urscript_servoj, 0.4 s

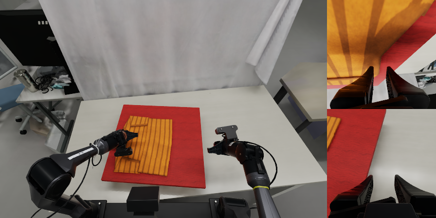R joints -6 54 -40 12 49 -21, 235 -291 206, 55 9 -83, 16 -99 0, 39. L joints -35 93 -52 43 41 108, 337 185 126, 54 17 -82, -15 98 11, 22. Camera -100 -50 889, 63 1 -78, -1 -100 -3
servoj([-0.1024, 0.9348, -0.6905, 0.2038, 0.8602, -0.3616]) # right
rq_move(155) # right
servoj([-0.6060, 1.6226, -0.9080, 0.7560, 0.7130, 1.8905]) # left
rq_move(198) # left

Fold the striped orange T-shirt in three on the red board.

rq_move(153) # right
servoj([-0.6060, 1.6247, -0.8903, 0.7660, 0.6820, 1.8836]) # left
rq_move(255) # left
